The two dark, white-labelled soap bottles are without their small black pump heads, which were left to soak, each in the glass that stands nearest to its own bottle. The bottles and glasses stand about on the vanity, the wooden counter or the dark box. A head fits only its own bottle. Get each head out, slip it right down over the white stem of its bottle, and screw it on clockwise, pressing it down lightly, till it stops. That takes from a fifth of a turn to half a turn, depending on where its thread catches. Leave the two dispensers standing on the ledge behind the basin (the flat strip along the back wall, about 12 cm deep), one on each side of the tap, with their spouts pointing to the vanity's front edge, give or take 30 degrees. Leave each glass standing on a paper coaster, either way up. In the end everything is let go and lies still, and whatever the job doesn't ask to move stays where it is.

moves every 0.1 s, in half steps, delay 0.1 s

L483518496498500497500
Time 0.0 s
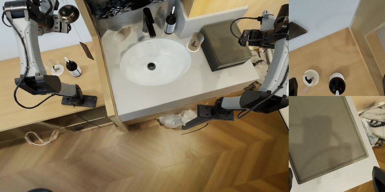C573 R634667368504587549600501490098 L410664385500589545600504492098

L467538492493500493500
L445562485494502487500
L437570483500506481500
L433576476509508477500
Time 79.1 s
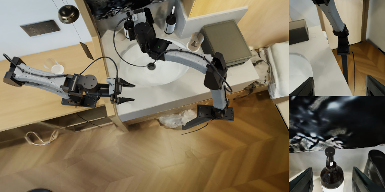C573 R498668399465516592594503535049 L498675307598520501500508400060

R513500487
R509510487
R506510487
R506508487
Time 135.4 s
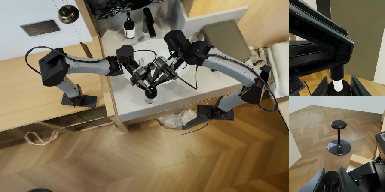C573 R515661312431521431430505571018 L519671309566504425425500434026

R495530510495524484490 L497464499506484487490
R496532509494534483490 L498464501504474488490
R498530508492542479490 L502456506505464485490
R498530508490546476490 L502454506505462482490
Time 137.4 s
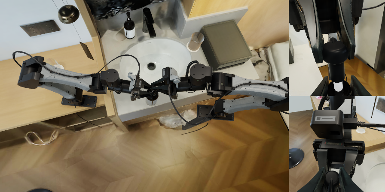C573 R517660311403526500502506600018 L521670307599505486486502401026

R501552532497554483490 L491446534496452486490
R503546531498554485490 L490448532494454487490
R503538531497554488490 L491446534493452485490
R500500500500500500490 L500500500500500500490
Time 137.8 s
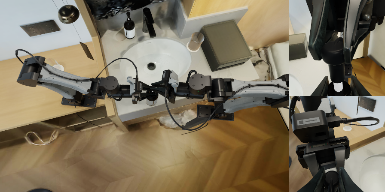C573 R517661311406527521523505597018 L521671307600506506506502400026

R500500500500500500490 L500500500500500500490
R498514497 L501496494
R497514495 L499496491
R497514495 L500496493
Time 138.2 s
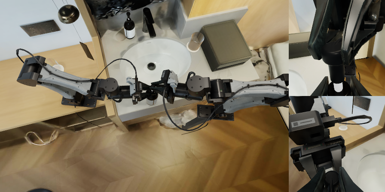C573 R517661312407528524526505596018 L521671308599506510509502400026

R500520496500502493490 L500490493500502496490
R500526496499504491490 L498484494498500494490
R500530496500506488490 L498478494500498493490
R501536497500506488490 L498472497499496491490
R500536500499508487490 L498468501498494489490
R500534504500512488490 L499468503498490489490
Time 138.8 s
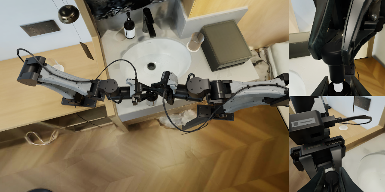C573 R517662310407528524526504596018 L521672307599507509509502400026

R499532506500516488490 L499468506498486489490
R500500500500500500490 L500500500500500500490
R500500500 L500500500
R501506502 L501496497
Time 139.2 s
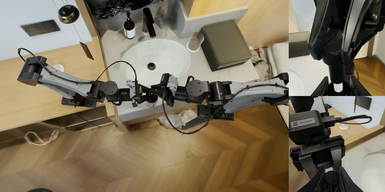C573 R516662309407528524526504596018 L521672305599507510510502400026

R500506500 L499496498
R502512503500504496490 L499490498500498496490
R502516503500508493490 L499484498498494494490
R503520505500510493490 L500482500498492494490
R503518505500514493490 L499482506498488494490
R503518508500518493490 L499482510497484495490
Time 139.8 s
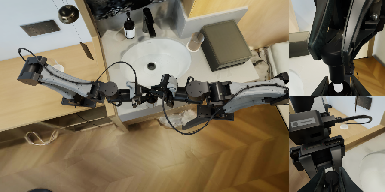C573 R516662308407529524526504596018 L521672305599507510510502401026

R503514512498520494490 L500482514497482495490
R502510518500522496490 L500480519498480494490
R503508524500520496490 L500476519498482494490
R504506526500520496490 L499474522497484492490
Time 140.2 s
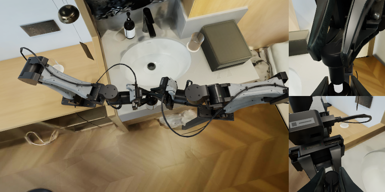C573 R516663306408530525527503596018 L521673303599508511511502401026

R505504527499520498490 L501472523497484492490
R505504527499520498490 L499472522497484492490
R507506526499518498490 L501470521497486492490
R507506526499518498490 L499470522497486492490
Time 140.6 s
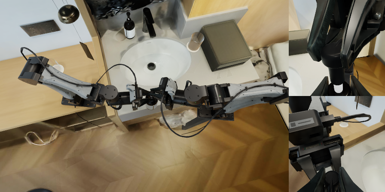C573 R516664306408531525528503596018 L521674303599508512512502401026

R507506526499518498490 L499470522497486492490
R507506526499518498490 L501470521497486492490
R507506526499518498490 L501470521497486492490
R507504526499518498490 L499470522497486492490
R506502525500516500490 L499470522499486491490
R505500518500514500490 L499468522499486491490
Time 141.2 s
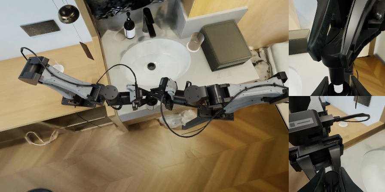C573 R516664306409531527529503596018 L521674303599508512512502401026

R505500518502514499490 L499468522499486491490
R505500518502512499490 L499468522499486491490
R505498518502512499490 L499468522499486491490
R505498518500510500490 L499468522499486491490
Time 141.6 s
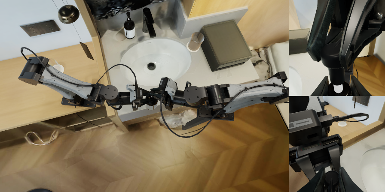C573 R516664306409531528530503595018 L521674303599509512512502401026

R505498518500510500490 L499468522499486491490
R503498517501510502490 L498468520499486491490
R503498517503510501490 L500468519499488491490
R505500516502508499490 L500468519499488491490
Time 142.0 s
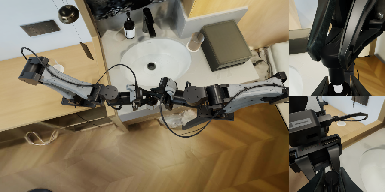C573 R516664306409531528531503595018 L521674303599509513513502401026

R502470518500510512490 L501496516503490501490
R499438517498510523490 L501526513505492511490
R499422517498510530490 L501542513506492517535
R499402517497510537490 L500560512508492524535
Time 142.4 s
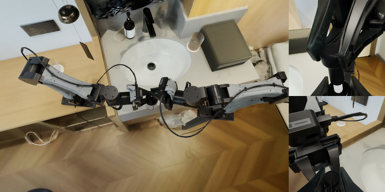C573 R516664306409531529531503595018 L521674303599509514514502401026

R506404517498508534490 L483556506507502522527
R515416512498504527490 L468546494505514518500
R522416524499506524490 L438538487502528515500
R528414537499510522490 L414538481500538514500
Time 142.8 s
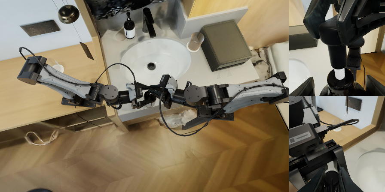C573 R516662309410526534537505593018 L518675307597513519519504402059

R533414574501524521490 L407544473500544514500
R531408606502536522490 L410546462498550515500
R531400632501546528490 L435528461499544506500
R529404640501550528490 L456508459498538497500
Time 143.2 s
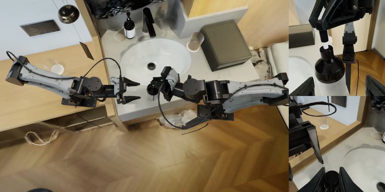C573 R519662321417529547550504587018 L503672309599512508508502400059

R530418642500552526490 L478522462501530502500
R532426641502550525490 L491544468502524511500
R536426640507548522490 L500558469503520517500
R540420638513546518490 L500560474505518518500
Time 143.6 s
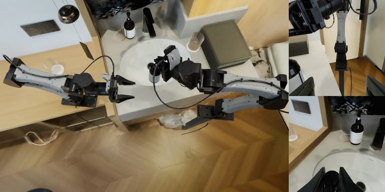C573 R524661345434529569573505568018 L498667307600504500500500400059

R546416637521542511490 L501560476505516518500
R551416633525540503490 L501560476505516518500
R557418632525536498490 L501560476503514517500
R560418630523532495490 L501560476503514517500
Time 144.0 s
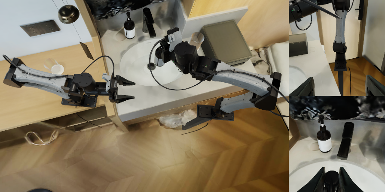C573 R532661368455529585588499547018 L498667307600504499499500400059

R560414630520528506490 L501560476505514518500
R558408626520526513490 L501560478505514518500
R548402626522520524490 L501560478503514517500
R537396623525514532490 L501560478503514517500
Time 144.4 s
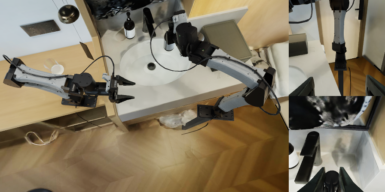C573 R543660391476527593596494527018 L498667307600504499499500400059

R526412616524506530490 L501560476505514518500
R516430608520500525490 L501560476505514518500
R502458589514494515490 L501560478503514517500
R488476574508490509490 L501560478503514517500
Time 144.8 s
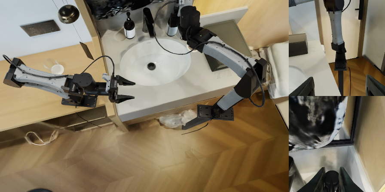C573 R550660411485523596599500516018 L498667307600504499499500400059

R482480547506488506490 L501560478505514518500
R480474529505488504490 L501560476505514518500
R484448512509490506490 L501560476503514517500
R488426507515490509490 L501558478503514517500
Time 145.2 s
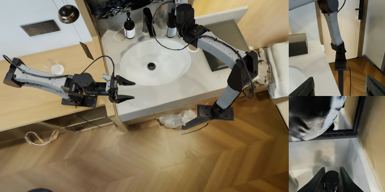C573 R549672419485532594599497516018 L498667307600504499499500400059

R493410507520492513490 L501560478505514518500
R493410507520492513490 L501560478503514517500
R494410506520492513490 L501558476503514517500
R494410506520494513490 L501560476503514517500
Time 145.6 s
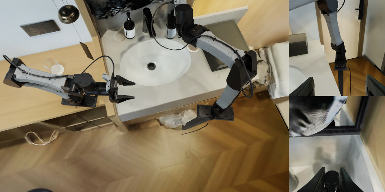C573 R548673419485533593598497517018 L498667307600504499499500400059

R494410506520494513490 L501560478503514517500
R494410506520494513490 L501560478503514517500
R494410506520494513490 L501560478503514517500
R494410506520494513490 L501560476503514517500
R494410506520494513490 L501560476503514517500
R496420505519494512490 L501560478503514517500
R499444498513496506490 L501560478503514517500
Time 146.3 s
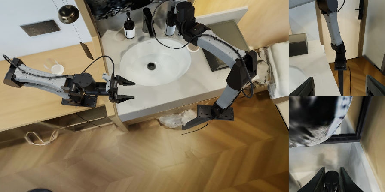C573 R548669420483530594598499518018 L498667307600504499499500400059

R501468494506496501490 L501560478503514517500
R503474493 L501560476503514517500
R503474493 L501560476503514517500
R504474495 L501560478503514517500
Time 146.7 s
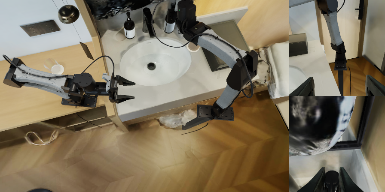C573 R547665421481526595598501519018 L498667307600504499499500400059

R504474495 L501560478503514517500
R504476495 L501560478503514517500
R503478493 L501560476503514517500
R503478493 L501558476503514517500
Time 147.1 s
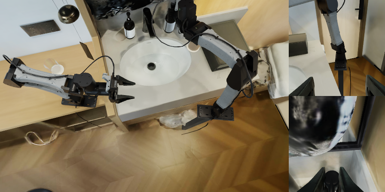C573 R547665421481526595598501520018 L498667307600504499499500400059

R505478492 L501560478505514518500
R505478492 L501560478503514517500
R503478493 L501558478503514517500
R503478493 L501560476503514517500
R498490504507500503490 L501560476503514517500
R492500514507500503490 L501560478503514517500
R488514529507498503490 L501560478503514517500
R482540542 L501560478503514517500
R480552548 L501560476503514517500
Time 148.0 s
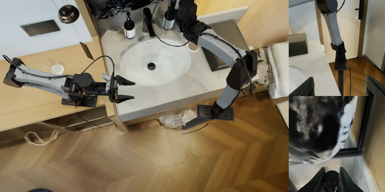C573 R546663423480521596598503520018 L498667307600504499499500400059

R480550543 L501560476503514517500
R485548528496498498490 L501560478503514517500
R488546519496498498490 L501560478503514517500
R494556509492498495490 L501560478503514517500
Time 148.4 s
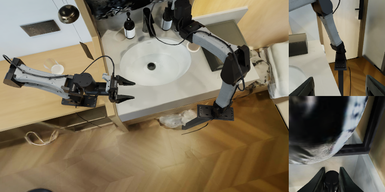C573 R544671429481524595598501520018 L498667307600504499499500400059

R495574503487498491490 L501560476503514517500
R497582499484498489490 L501560476503514517500
R501592497482498486490 L501560478505514518500
R501586497483498487532 L501560478503514517500
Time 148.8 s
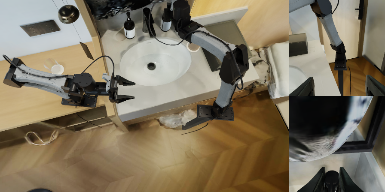C573 R544674430480525595598501520018 L498667307600504499499500400059

R500584496483498487532 L501558478503514517500
R500584496483498487520 L501560476503514517500
R500584496483498487500 L501560476503514517500
R500584496483498487500 L501560478503514517500
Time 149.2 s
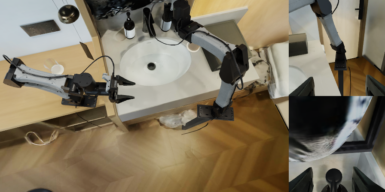C573 R544674430480525595598501520049 L498667307600504499499500400059

R500584496483498487500 L501560478503514517500
R505568490486498490500 L501560478503514517500
R512544485491498494500 L501560476503514517500
R517510459 L501560476503514517500
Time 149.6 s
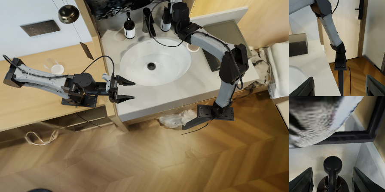C573 R544680429481530594598499520049 L498667307600504499499500400059

R518482434 L501560478503514517500
R514458439508500505500 L501560478503514517500
R513426430514500510500 L501560478503514517500
R511420420516502511500 L501560476503514517500
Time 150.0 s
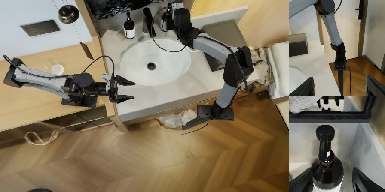C573 R548684424482534592598497521049 L498667307600504499499500400059

R512420422517502513500 L501560476503514517500
R513414435520504516500 L501560478503514517500
R512438459514506515500 L501560478503514517500
R508464476508506509500 L501560478503514517500
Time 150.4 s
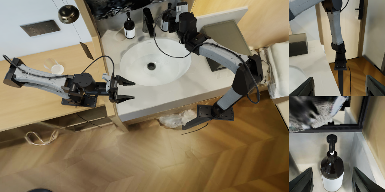C573 R549672413479525594598500522049 L498667307600504499499500400059

R505484485504504507500 L501560476503514517500
R503488486503504505500 L501560476503514517500
R503486486503502505500 L501560478503514517500
R501484487503502505500 L501560478503514517500
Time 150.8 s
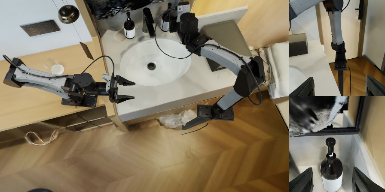C573 R549671412480524595598500521049 L498667307600504499499500400059

R501484487504502507500 L501560478503514517500
R501484487504502507500 L501560476503514517500
R501484487503502505500 L501560476503514517500
R501484487503502505500 L501560478503514517500
R501482487503502505500 L501560478503514517500
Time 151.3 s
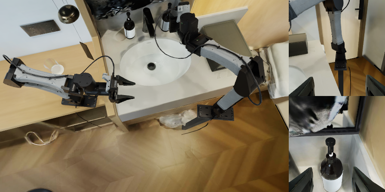C573 R549671412480524595598501521049 L498667307600504499499500400059

R501482487503502505500 L501560478503514517500
R501482487503502505500 L501560476503514517500
R501482487503502505500 L501560476503514517500
R501482487503502505500 L501560478503514517500
R501484487503502505500 L501560478503514517500
R504488491 L501560478503514517500
R502494496 L501560476503514517500
L501558476503514517500
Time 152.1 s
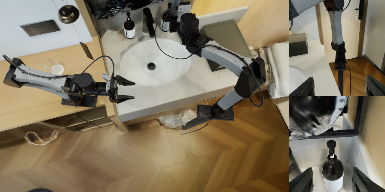C573 R549669410480522595598502520049 L498667307600504499499500400059

L501560478503514517500
L501560478503514517500
L501560478503514517500
L501560476503514517500
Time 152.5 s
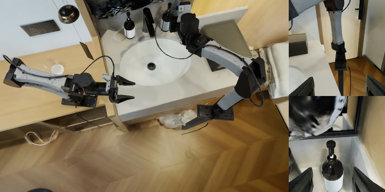C573 R549669410480522596598502520049 L498667307600504499499500400059

L501560476503514517500
L502560477503514517500
L501560478503514517500
L501560478503514517500
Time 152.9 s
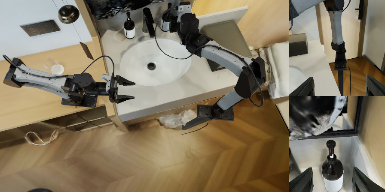C573 R549669410480522596598502520049 L498667307600504499499500400059

L501560476503514517500
L501560476503514517500
L501560478503514517500
L501560478503514517500
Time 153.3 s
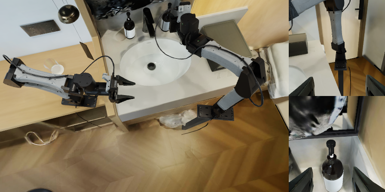C573 R549669410480522595598502520049 L498667307600504499499500400059

L501560478503514517500
L501560476503514517500
L501560476503514517500
L501560478503514517500
done
